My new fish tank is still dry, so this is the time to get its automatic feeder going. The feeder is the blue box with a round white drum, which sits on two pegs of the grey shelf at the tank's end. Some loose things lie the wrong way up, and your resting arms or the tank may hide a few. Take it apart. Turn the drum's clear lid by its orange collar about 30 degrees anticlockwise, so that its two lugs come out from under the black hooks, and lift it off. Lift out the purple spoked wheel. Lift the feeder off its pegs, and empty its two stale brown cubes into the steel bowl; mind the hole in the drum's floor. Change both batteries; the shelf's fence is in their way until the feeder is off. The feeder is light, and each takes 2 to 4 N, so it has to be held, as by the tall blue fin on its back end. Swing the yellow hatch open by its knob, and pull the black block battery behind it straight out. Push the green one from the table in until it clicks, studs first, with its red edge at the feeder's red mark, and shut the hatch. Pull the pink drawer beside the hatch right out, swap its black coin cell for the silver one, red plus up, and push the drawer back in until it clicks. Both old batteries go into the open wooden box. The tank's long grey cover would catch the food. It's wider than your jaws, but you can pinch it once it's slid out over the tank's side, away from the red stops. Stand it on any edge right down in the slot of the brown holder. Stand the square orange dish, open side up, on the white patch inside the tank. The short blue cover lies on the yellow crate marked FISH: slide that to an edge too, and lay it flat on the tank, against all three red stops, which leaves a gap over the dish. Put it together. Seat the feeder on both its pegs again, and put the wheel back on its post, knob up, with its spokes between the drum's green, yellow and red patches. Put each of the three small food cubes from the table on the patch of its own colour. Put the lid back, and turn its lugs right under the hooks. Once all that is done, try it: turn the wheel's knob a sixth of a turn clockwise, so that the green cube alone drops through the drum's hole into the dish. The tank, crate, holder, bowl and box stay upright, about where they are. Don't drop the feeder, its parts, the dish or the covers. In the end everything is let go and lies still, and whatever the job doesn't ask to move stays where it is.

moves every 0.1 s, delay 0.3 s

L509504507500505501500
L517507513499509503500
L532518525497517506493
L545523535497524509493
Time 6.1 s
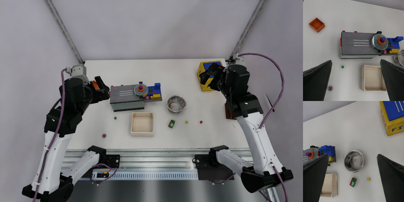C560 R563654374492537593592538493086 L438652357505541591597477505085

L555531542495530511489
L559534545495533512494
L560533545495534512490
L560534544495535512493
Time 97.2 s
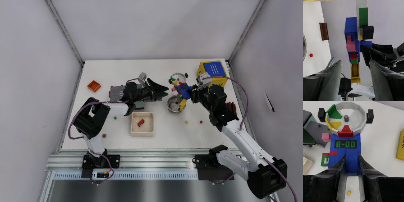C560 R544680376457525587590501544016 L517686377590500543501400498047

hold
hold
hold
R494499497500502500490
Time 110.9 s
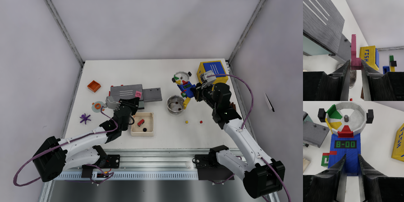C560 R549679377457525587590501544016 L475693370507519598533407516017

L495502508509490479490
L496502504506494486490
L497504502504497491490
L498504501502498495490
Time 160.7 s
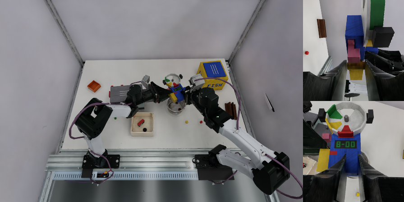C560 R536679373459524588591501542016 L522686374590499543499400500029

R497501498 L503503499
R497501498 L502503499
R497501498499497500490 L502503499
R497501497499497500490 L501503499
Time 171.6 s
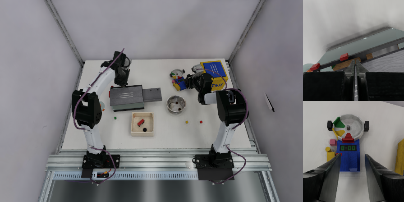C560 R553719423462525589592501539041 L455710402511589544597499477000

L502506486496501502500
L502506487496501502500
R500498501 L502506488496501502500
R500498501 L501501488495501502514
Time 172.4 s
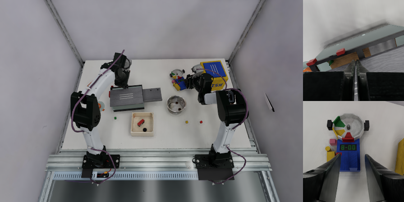C560 R553719423462526589592502539041 L455710400511589543597499477004

L500488499497501501515
L500493497497501502514
L500493499497501501510
L501497500
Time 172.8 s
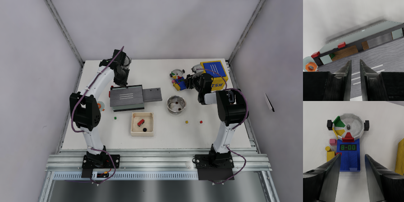C560 R553719423462526589592502539041 L455704398511590542597499476016

L501497501498501501509
L501498501498501501509
L501498501498501501507
L502497503499501501506
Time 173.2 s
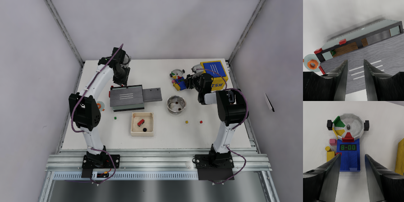C560 R553719423462526589592502539041 L455700398511590542597499476028

L502497504499501501505
L502499503
L502501503
L502505502
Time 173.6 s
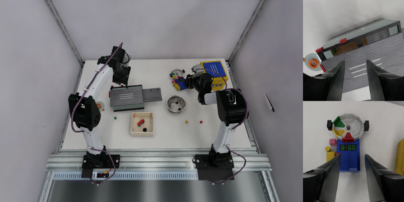C560 R553719423462526589592501539041 L455699398511590542597499476037

L502506502497501501500
L502506502
L502506502
L501506502
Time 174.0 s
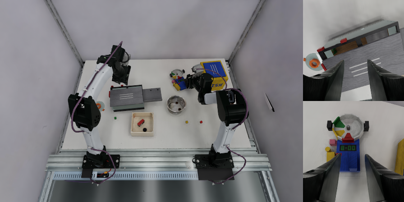C560 R553719424462525589592501539041 L455697398511590543597499476038

L501504500
hold
hold
hold
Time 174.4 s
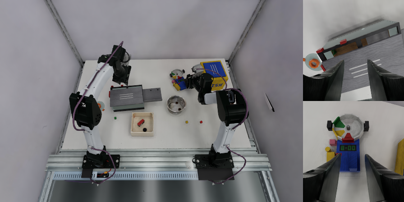C560 R553719424462525589592501539041 L455699399510591541597499476038

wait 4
L497502495502501500500
L495505489503502500500
L493507484502502500500
L493502484503502499500
L494494490506502498500
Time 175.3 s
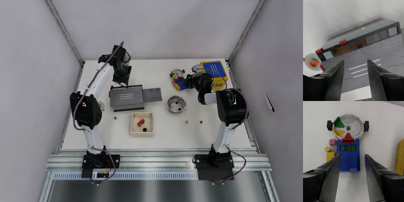C560 R553719424462525589592501539041 L455701398510591539597499476038

L495493494506501498500
L495496495505501499500
L495498496504500499500
L494500494503500500500
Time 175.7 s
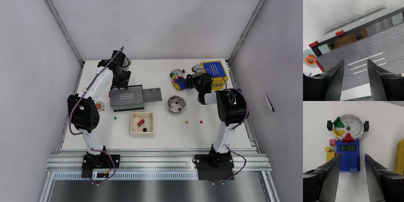C560 R553719424462525589592501539041 L454703393511592538597499474038

L493499493
L493497493503500500500
L494496496504500499500
L495495498504500499500
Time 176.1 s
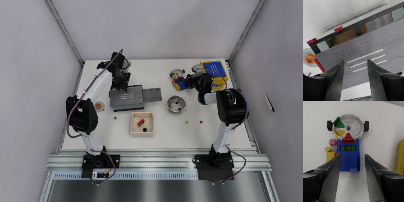C560 R553719424462525589592501539041 L454704390511592537596499473038

L496496500504500499500
L496496500503500499500
L496496500503500499500
L496496500503500500500
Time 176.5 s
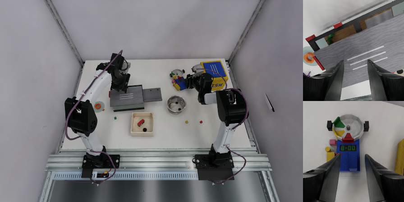C560 R553719424462525589592501539041 L454704389511592538596499473038

L496496500503499500500
L496497501
L497499502
L497501501
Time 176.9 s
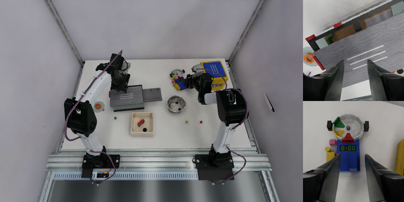C560 R553719424462525589592501539041 L453703389512591539596499472038

L499502501
L499502500
hold
hold
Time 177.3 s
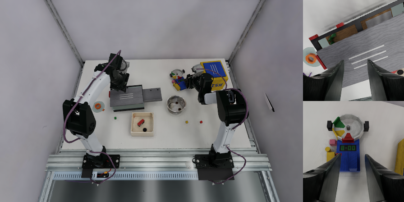C560 R553719424462525589592501539041 L453702389512590541596499473038

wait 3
L502503509499500500487
L504504517499500500487
L507505529499500500473
L508506534500500501482
L506505528500500501488
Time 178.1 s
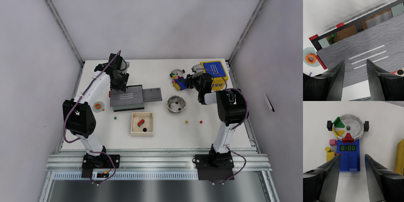C560 R553719424462525589592501539041 L453703390512590541596499473031

L504507521
L503507517
L503508516
L503508513
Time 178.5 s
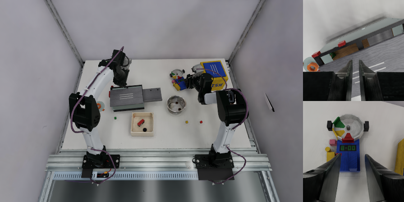C560 R553719424462525589592501539041 L455705398512590541596499473009

L502508511501500500491
L502507510501500500491
L502508509
L501509506
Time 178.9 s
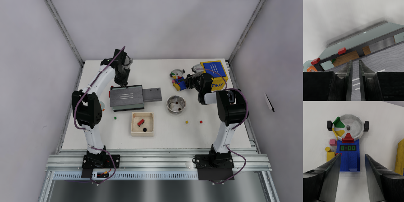C560 R553719424462525589592501539041 L456707401512591540596500473006

L500512504
L500515501
L499514500
L500511501
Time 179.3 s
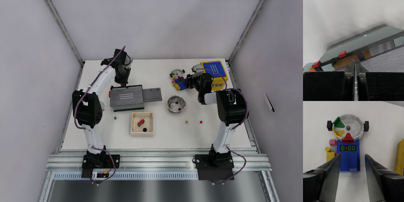C560 R553718424462525589592501539041 L456707403512590542596500473000

L500507502
L500506502
L500507502
L500507501
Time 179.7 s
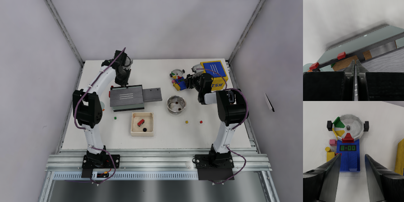C560 R553718424462525589592501539041 L456709402512590542596500473000

L500507501
L499507500
L499506500
L499503500
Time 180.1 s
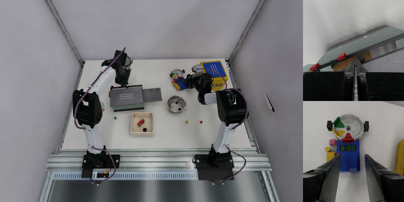C560 R553718424462525589592501539041 L456709403512590542596500473000

hold
hold
hold
hold
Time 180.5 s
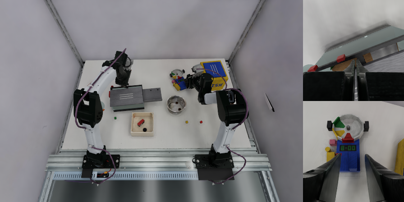C560 R553718424462525589592501539041 L456711403512591541596500473000

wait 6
L501499496
L502499492
L502499489
L502499486
L502495486
L502493484
L503493486
L503493488
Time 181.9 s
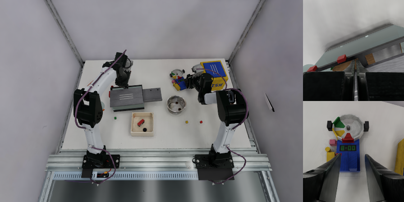C560 R553718424462525589592501539041 L455713402511591541596501473000

L504494490
L504494490
L503489490498500499514
L502484490497500500506
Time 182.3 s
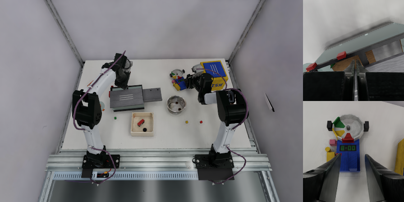C560 R553718424462525589592501539041 L455713401511591541596501473000

L501477492497500500512
L502470495
L503469498500500499521
L503474497499500499515
L503481495498500499518
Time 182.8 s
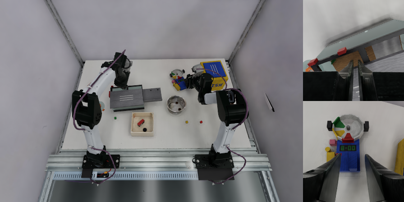C560 R553718424462525589592501539041 L454708400510591540596501473011

L503484495498500499510
L503488497499500499511
L503490498499500499506
L504493498
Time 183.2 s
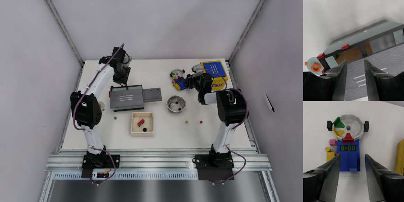C560 R553718424462525589592501539041 L455702400510590541596501473031

L504495499
L504497499
L504497499
L504497499
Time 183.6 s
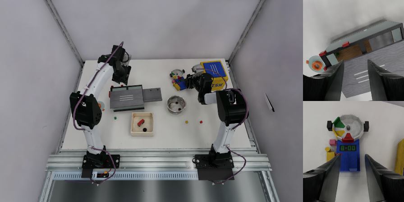C560 R553718424462525589592501539041 L454699400510590541596501473039

L504498499
L504499500
L504501499
L504502499
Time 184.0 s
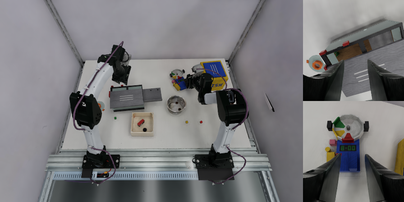C560 R553718424462525589592501539041 L454699400510590541596501473039

L503503499
L502503499
L501502500
hold
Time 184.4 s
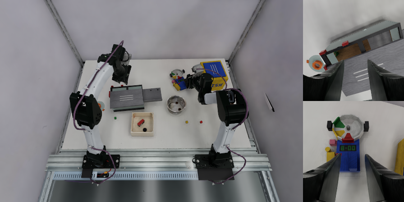C560 R553718424462525589592501539041 L455698400511590541596501473039

hold
hold
R498495492502500496500 L489499505502494501500
R496490484504500493500 L478499509503487501500
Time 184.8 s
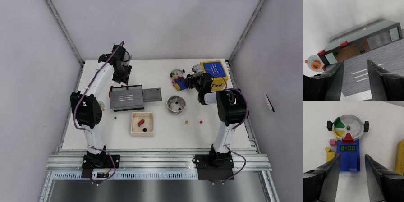C560 R553718424462525589592501539041 L455699400511591540596500473039

R490479466506498487500 L457498515505477502500
R484473452508497482500 L438498520507468503500
R475469441510496477500 L420499524510459504500
R473470437510496473500 L413502525511455504500
R470481436510498470500 L414507525511454504500
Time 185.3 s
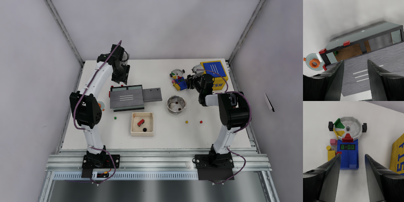C560 R553713419464522590592494539041 L452699401508591542599499483039

R468491438510500467500 L416509527513455504500
R461505441510500466500 L419521526512456505494
R457515445510501464500 L421535524509458505494
R455522449510502463500 L423545521507459504491
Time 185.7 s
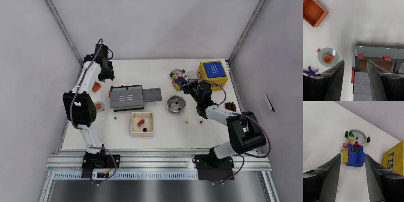C560 R541694400460511591585467541041 L428700408488588547597501524039

R455522451512502463500 L425546519507460504494
R453518453514501464500 L434540516507466504494
R450520455515501464500 L443534514507471505500
R444523462516500464505 L459526512506480505500
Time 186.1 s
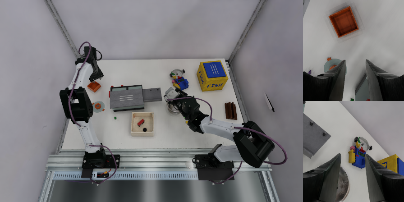C560 R519691378454508588565436540041 L403712415467585542577499563030

R437520468518498466505 L471520511506486505500
R433523478519497468509 L479514509505492505500
R431528484519496468506 L482511506504494505500
R437532490516496471507 L484511501501495504500
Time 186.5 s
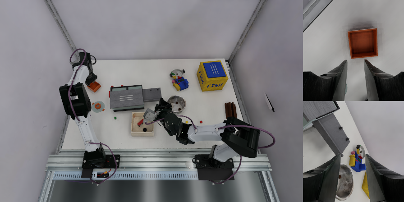C560 R498697363449510586537413532045 L392723417458584535562498578027

R442532493514496474500 L484513497499496504500
R458524501510497481500 L485512495499496504500
R469518508506498487500 L486509495499496504500
R482514512503500491500 L486506495500496504500
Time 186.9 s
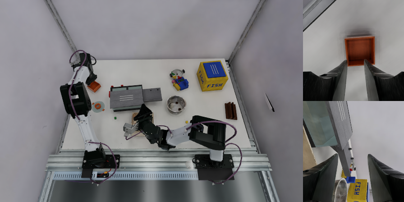C560 R476704359446510584510402518053 L391725420458583537561496579027

R487514512501500494500 L487504495500497504500
R493518511500500494500 L487504495500497504500
R496522509499500493500 L487504495499497504500
R497523505499499493500 L488502496499497504500
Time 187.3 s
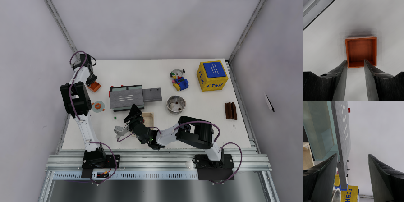C560 R468704360446507584505401512053 L391726420458583537561496579027

R496521502498499494500 L491499498500498503500
R496521501498499494500 L495499499
R497521500498499494500 L499500500
R498522500498499494500
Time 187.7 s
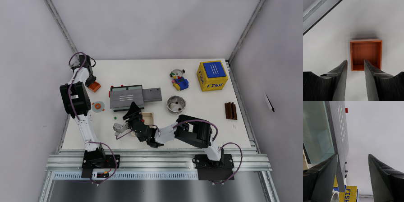C560 R467704363447507584505401511053 L388727419455582535559498581027

R498523500498499493500
R498521500498499494500
R499514500499500495500
R500505500
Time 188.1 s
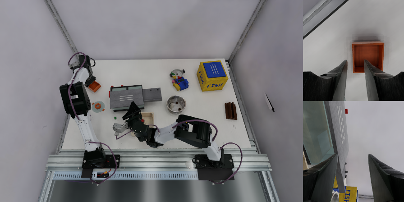C560 R467704363447507584504401511053 L387727419453581535558498582027

hold
hold
hold
hold
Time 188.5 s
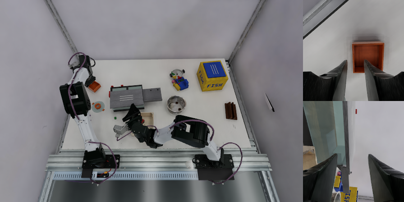C560 R467709363447511584499401512053 L387727419453581535558498582027

hold
R495500506
R491500511
R491501512
R494506512
R495508509501500498500
R494508508
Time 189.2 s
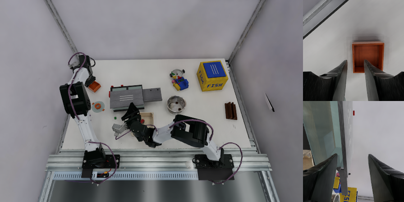C560 R465708365447509584500401511053 L387727419453581535558498582027

R495506506
R496503506
R496501507
R496501506
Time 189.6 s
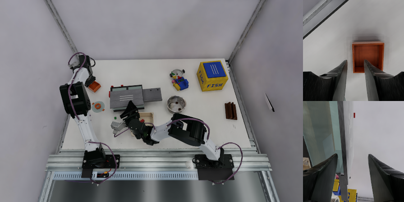C560 R463709368448510585499401511053 L387727419453581535558498581027

R497504506
R497505505500500500500
R498505503
R498504502
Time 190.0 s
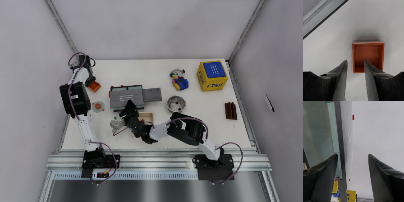C560 R462709370447509585500401510053 L387727418453581535558498581027

R500503501
R500503501
R500503501
R500503500
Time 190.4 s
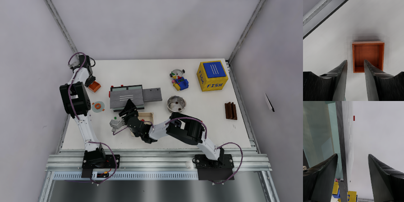C560 R461709371448509585500401510053 L387727419454581535558498581027

R500503500
hold
hold
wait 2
R500498500
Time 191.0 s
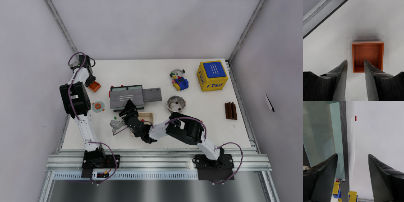C560 R461710371448509585499401510053 L387727419454582535558498581027

hold
R500498500500500501477
R500498500500500501477
R500498500500500501483
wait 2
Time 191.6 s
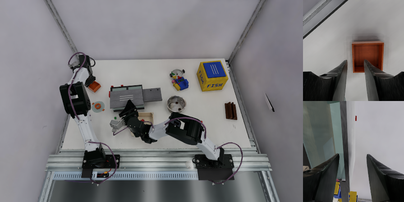C560 R461710371448509585499401510040 L387727419454582535558498581027

hold
hold
R500499500500500500493
R500499500500500500493
R500499500500500500494
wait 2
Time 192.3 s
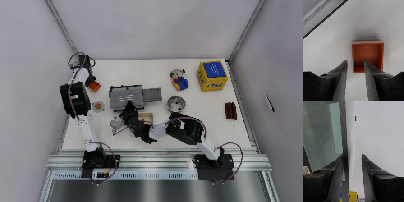C560 R461710371447509585499401510025 L387727419454582535558498581027

hold
R500499500500501500492
R500499500500501500492
R500499500500500500495
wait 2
